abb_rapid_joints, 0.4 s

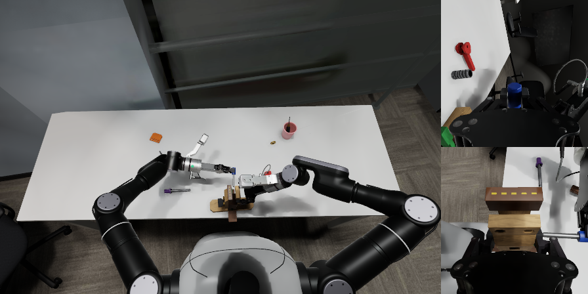R joints 114 58 -125 -121 69 17 31, 306 -35 197, -2 72 -70, 100 3 -1, 48. L joints -79 36 113 -72 -127 43 -47, 417 -15 165, -14 -98 -15, -18 -12 98, 16. Camera 59 29 1159, 43 0 -90, -5 -100 -2
T_ROB_R: MoveAbsJ [113.7,57.9,-125.5,-121.3,69.3,16.8,31.4], vmax, fine, tool0;
T_ROB_R: g_MoveTo 47.8;
T_ROB_L: MoveAbsJ [-79.0,36.2,113.0,-71.7,-127.4,43.2,-47.3], vmax, fine, tool0;
T_ROB_L: g_MoveTo 15.7;

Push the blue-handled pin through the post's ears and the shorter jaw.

T_ROB_R: g_MoveTo 4.5;
T_ROB_L: MoveAbsJ [-71.4,33.1,113.0,-65.6,-131.4,42.3,-51.2], vmax, fine, tool0;
T_ROB_L: g_MoveTo 0.0;
